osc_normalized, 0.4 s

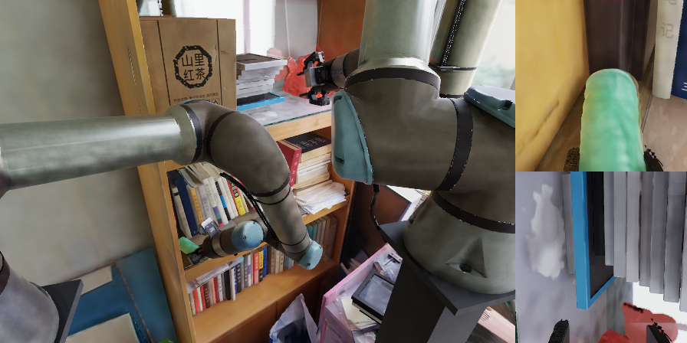R 563 -276 774, 91 20 -35, 34 10 94, 53. L 521 91 238, 58 50 -64, 65 -76 -1, 42. Camera -234 60 967, 84 -21 -49, -24 -97 0

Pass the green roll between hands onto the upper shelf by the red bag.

[-0.089, -0.122, -0.313, -0.040, 0.313, -0.056, -0.34, -0.040, -0.088, 0.168, -0.014, 0.029, -0.115, 0.96]
